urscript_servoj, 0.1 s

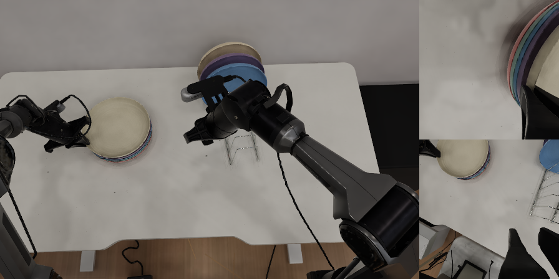R joints 38 97 -84 4 58 11, 316 -37 303, 21 28 -94, 44 -88 -16, 29. L joints 12 127 -77 -30 45 8, 407 319 73, 9 -34 -94, 42 -84 34, 3. Camera -9 -33 994, 41 -1 -91, -4 -100 -1
servoj([0.6666, 1.7010, -1.4651, 0.0723, 1.0144, 0.1873]) # right
rq_move(181) # right
servoj([0.2180, 2.2204, -1.3431, -0.5254, 0.7806, 0.1345]) # left
rq_move(248) # left

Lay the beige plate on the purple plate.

rq_move(179) # right
servoj([0.2158, 2.2319, -1.3297, -0.5464, 0.7466, 0.1639]) # left
rq_move(255) # left
